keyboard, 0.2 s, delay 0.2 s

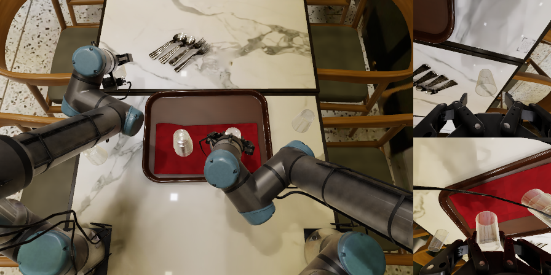R 81 858 318, 16 82 55, -96 0 27, 55. L -328 863 600, -12 82 56, -97 2 -23, 87. Camera 978, 0 94 35, 100 0 0

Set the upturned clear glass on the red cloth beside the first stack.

R> x41 L> f1
